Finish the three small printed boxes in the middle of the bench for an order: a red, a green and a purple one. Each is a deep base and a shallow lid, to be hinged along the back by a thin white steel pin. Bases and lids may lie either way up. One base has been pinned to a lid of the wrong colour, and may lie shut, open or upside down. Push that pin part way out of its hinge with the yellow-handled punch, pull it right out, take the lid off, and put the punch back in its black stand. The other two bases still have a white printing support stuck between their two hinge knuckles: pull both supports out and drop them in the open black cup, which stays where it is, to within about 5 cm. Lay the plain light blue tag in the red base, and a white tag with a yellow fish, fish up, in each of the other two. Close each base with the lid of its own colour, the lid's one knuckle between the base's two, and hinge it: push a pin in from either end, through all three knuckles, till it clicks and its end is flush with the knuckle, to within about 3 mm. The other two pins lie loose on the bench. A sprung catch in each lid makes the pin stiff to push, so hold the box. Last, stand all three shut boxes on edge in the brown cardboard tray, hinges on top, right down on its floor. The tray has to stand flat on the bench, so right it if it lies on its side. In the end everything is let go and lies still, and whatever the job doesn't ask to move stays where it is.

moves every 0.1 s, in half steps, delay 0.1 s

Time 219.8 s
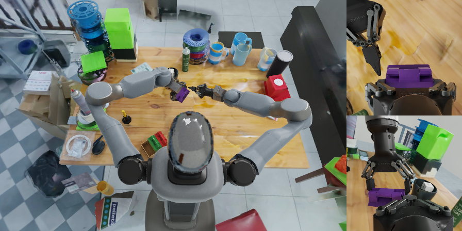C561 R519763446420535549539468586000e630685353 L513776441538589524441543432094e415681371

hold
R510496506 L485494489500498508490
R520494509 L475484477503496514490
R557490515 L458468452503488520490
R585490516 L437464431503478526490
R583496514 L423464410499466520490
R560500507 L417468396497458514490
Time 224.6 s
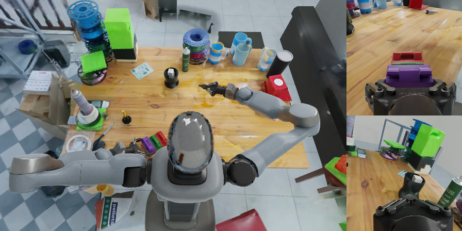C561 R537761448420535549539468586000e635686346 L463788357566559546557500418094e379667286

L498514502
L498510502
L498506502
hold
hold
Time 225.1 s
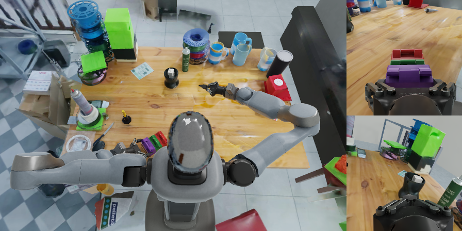C561 R537761448420535549539468586000e635686346 L463790358566559546557500418094e378670289

hold
L498508500
L498514500
L498522500
L498526500
L498524500
L496522500
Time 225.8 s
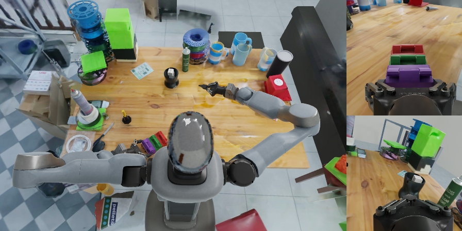C561 R537761448420535549539468586000e635686346 L463794358566559546557501418094e376673290

L496518500
L498514500
L498508500
L498506498
L496506496
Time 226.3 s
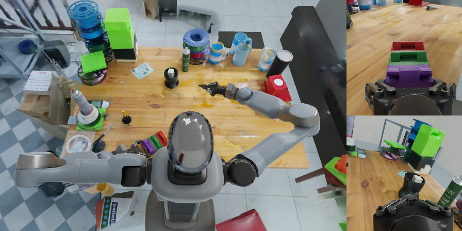C561 R537761448420535549539468586000e635686346 L463796358567558547557501418094e375677291

L496506496
L496506496
L496506496
L496506496
L496506496
R500500500500500500540 L496506496500500502514
R500500500500500500540 L496506496500500502510
R500500500500500500540 L496506496498500500508
R500500500500500500540 L498504498
R500500500500500500530
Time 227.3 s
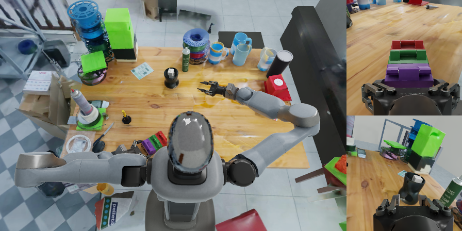C561 R537761448420535549539468586046e635686346 L463797358566559546557501418102e375677291

R500500500500500500517
R500500500500500500505
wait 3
L498500500
L498498498
L488488493
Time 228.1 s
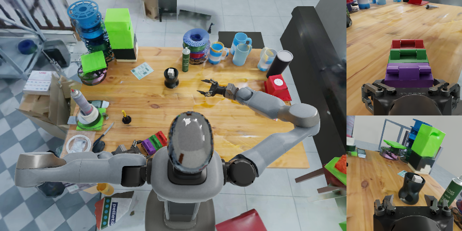C561 R537761448420535549539468586070e635686346 L463797358567559546557501418103e376676291

L477480485
L469470477
L465460472
L465448474
L471440475
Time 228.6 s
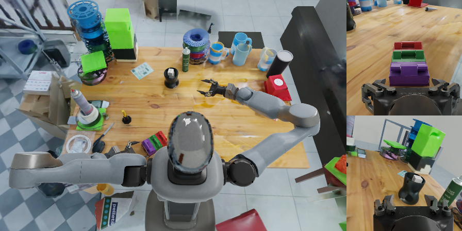C561 R537761448420535549539468586070e635686346 L455790353566559546557501418103e381664288

L479434483
L485432487
L494448492
L498468496e526480457
L502484500e512498461
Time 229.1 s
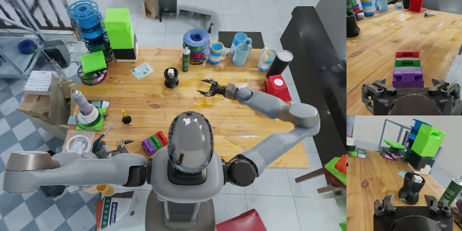C561 R537761448420535549539468586070e635686346 L450776349566559546557500418103e391648282

L502492504
L504496500
hold
hold
hold
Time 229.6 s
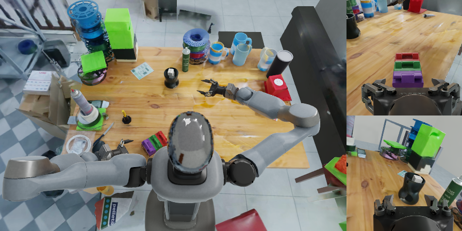C561 R537761448420535549539468586070e635686346 L450774349566559546557501418103e393648278

hold
hold
hold
hold
hold
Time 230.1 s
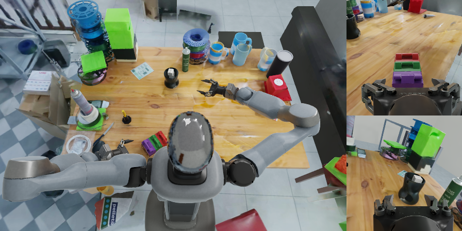C561 R537761448420535549539468586070e635686346 L450774349566559546557501418103e393647278

hold
hold
hold
hold
hold
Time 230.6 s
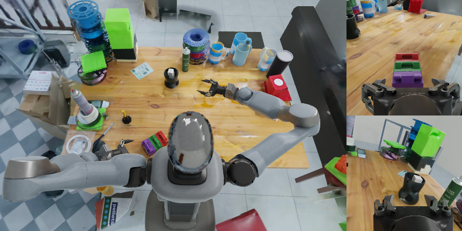C561 R537761448420535549539468586070e635686346 L450774349566559546557501418103e393647278

done
